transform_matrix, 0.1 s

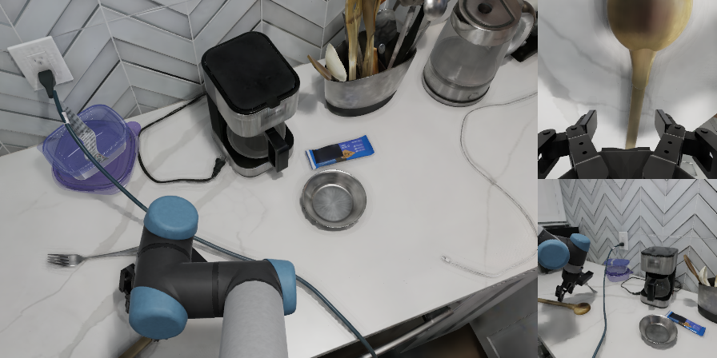R 398 83 55, -19 39 -90, -90 -43 1, 64. Camera 119 -49 1025, 43 -16 -89, -36 -93 0
matrix: 0.382 -0.905 -0.190 0.398 -0.818 -0.426 0.387 0.083 -0.431 0.007 -0.903 0.055; gripper: 0.064

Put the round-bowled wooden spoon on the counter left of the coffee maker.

matrix: 0.384 -0.905 -0.185 0.399 -0.820 -0.426 0.381 0.083 -0.424 0.005 -0.906 0.116; gripper: 0.065
